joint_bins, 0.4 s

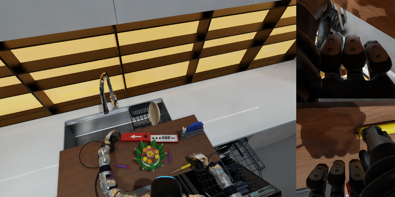R joints 23 -79 -10 -25 -1 -9 26, 226 -195 48, -18 44 -88, -93 -37 1, 26, tips 13 -87 144, 10 -124 142, 12 -90 92, 28 -90 92, 44 -95 87. L joints -29 49 -1 34 7 -3 -30, 407 267 50, 23 -68 -69, 96 25 7, 9, tips -5 102 131, -7 121 131, 0 97 84, 14 99 85, 28 102 82. Camera -56 61 1038, 63 1 -78, 1 -100 -1

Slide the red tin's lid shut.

128 128 128 128 128 128 128 86 128 128 128 128 128 128 128 128 128 128 128 128 128 128 128 135 123 126 100 127 148 128 0 129 132 126 128 124 126 128 128 128 128 128 128 128 128 128
